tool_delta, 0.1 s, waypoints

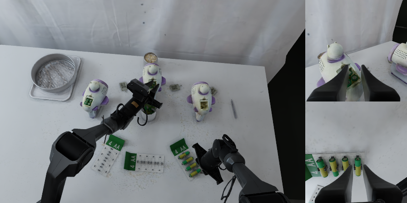R 215 957 199, -15 99 -8, 50 0 -87, 21. L 25 855 520, 57 19 80, 82 0 -58, 22. Camera 1003, 2 89 46, 100 -2 0

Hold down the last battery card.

R500500500500500500501 L501500498500501499499
